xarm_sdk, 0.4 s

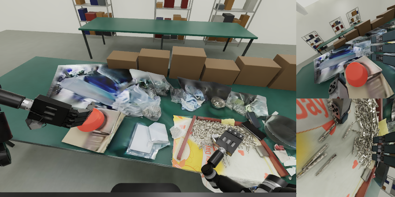R 481 -536 28, 7 -16 -98, -3 99 -16, 114, tips -113 -42 143, -163 -175 128, -136 -195 128, -110 -215 123. L 478 410 385, 90 30 -33, 31 -95 -2, 114, tips -112 41 144, -161 174 129, -136 197 129, -109 215 122. Base. Camera 42 0 884, 72 -1 -70, 0 -100 1
right.set_servo_cartesian([481.0, -536.2, 27.6, -170.6, 3.8, -177.7])
right.set_gripper_position(850)
right.move_thumb(-112.9, -41.9, 143.5)
right.move_index(-162.8, -174.6, 127.7)
right.move_middle(-136.1, -195.1, 128.4)
right.move_ring(-109.6, -214.6, 122.7)
left.set_servo_cartesian([478.0, 409.9, 385.0, -177.0, -70.5, 15.0])
left.set_gripper_position(850)
left.move_thumb(-111.8, 41.3, 144.0)
left.move_index(-161.1, 174.3, 129.5)
left.move_middle(-136.2, 196.9, 129.1)
left.move_ring(-108.7, 214.7, 121.6)
base.move(0.0, 0.0, 0.0)

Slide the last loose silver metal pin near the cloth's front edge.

right.set_servo_cartesian([472.3, -535.9, 27.5, -170.6, 3.7, -177.5])
right.move_thumb(-113.1, -41.9, 143.5)
right.move_index(-163.3, -175.1, 127.2)
right.move_middle(-136.0, -195.0, 128.4)
right.move_ring(-109.1, -213.9, 123.0)
left.set_servo_cartesian([478.1, 409.8, 385.3, -176.9, -70.6, 15.0])
left.move_thumb(-111.6, 41.3, 144.1)
left.move_index(-160.4, 173.6, 129.9)
left.move_middle(-136.0, 196.7, 129.2)
left.move_ring(-108.6, 214.6, 121.7)
